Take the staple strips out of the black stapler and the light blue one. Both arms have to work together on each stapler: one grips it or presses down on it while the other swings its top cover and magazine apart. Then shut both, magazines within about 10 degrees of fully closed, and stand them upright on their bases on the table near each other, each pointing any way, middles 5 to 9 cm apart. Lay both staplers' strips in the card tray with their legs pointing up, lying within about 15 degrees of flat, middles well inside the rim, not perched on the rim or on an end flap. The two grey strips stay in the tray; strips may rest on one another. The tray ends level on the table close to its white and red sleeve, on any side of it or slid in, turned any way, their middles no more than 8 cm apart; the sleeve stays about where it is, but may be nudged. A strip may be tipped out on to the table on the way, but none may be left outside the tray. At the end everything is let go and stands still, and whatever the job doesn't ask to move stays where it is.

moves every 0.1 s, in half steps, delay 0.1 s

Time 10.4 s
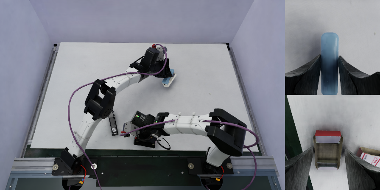C559 R508732320466594506512498599055 L542714408573551545568443454029

R497486503 L561414491447498423490
R495466504 L555414487443502425490
R523434527491508504500 L546418484441506430490
R546402550484520509500 L538418481437510431490
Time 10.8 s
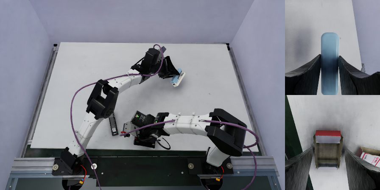C559 R508732320467594505512499599056 L552709405586537535547415476029

R584396577476540519524 L526420480439512440490
R609404585471552528524 L517420479440514443490
R627432567467554534517 L509426485454514455490
R629456546466554537500 L500434491463512461490
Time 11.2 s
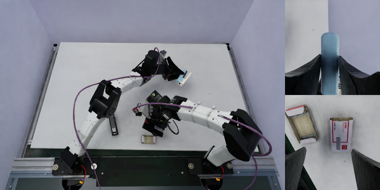C559 R521719334461592507537509592079 L557704401594524523524403504029

R616472521466550541500 L496446500478508475490
R599476511470550546500 L492456506489506481490
R576470515475550552500 L490462511496502486490
R561464519481550556500 L489468514501502488490
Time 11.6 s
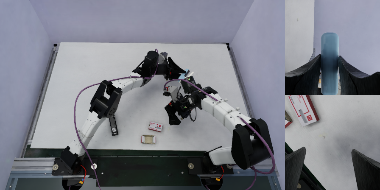C559 R543716343449585512565529571079 L558700398597517516515402516029

R550456530484552559500 L489472514502500490490
R545452537487554560500 L489474516503500492490
R541448550489556564500 L489474516503500492490
R542446560488556567500 L489476516504500494490
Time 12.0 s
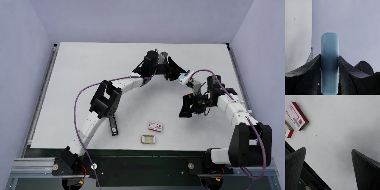C559 R555712350437573526575549544079 L558699398597516516513402517029

R545448572485554570500 L489476516504498494490
R549446581486554572500 L489476516504498494490
R558440593490554572500 L489478514502498495490
R568432606496554570500 L489478514502498495490
